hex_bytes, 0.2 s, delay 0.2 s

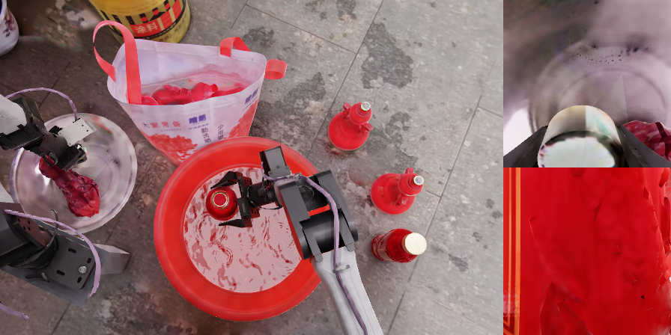R -81 998 147, -91 36 -20, 23 3 -97, 89. L -482 1058 302, 12 99 10, 70 -1 -72, 45. Camera 1146, 0 97 24, 100 0 0

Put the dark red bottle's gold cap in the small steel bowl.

6827F171280A8057F00017E87FC8708087FE805FFF
